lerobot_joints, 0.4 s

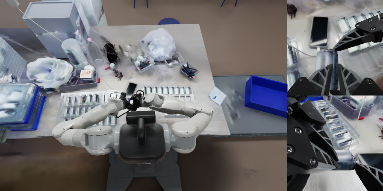R joints -43 -48 15 -121 58 41 -6, 332 93 142, 26 72 -64, 94 -35 -2, 72. L joints 64 -28 -42 -140 -113 40 66, 330 107 155, 47 -27 -84, -36 -93 9, 8. Camera -164 -14 1232, 46 0 -89, -3 -100 -2
{"right_j1.pos": -43.2, "right_j2.pos": -47.6, "right_j3.pos": 15.1, "right_j4.pos": -120.5, "right_j5.pos": 58.0, "right_j6.pos": 41.1, "right_j7.pos": -5.8, "right_grip.pos": 91, "left_j1.pos": 64.1, "left_j2.pos": -28.0, "left_j3.pos": -42.1, "left_j4.pos": -140.0, "left_j5.pos": -112.5, "left_j6.pos": 40.1, "left_j7.pos": 65.8, "left_grip.pos": 10}

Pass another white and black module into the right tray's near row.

{"right_j1.pos": -43.2, "right_j2.pos": -47.6, "right_j3.pos": 15.2, "right_j4.pos": -120.5, "right_j5.pos": 58.0, "right_j6.pos": 41.1, "right_j7.pos": -5.8, "right_grip.pos": 40, "left_j1.pos": 64.2, "left_j2.pos": -27.8, "left_j3.pos": -42.3, "left_j4.pos": -140.0, "left_j5.pos": -112.4, "left_j6.pos": 40.0, "left_j7.pos": 65.6, "left_grip.pos": 26}
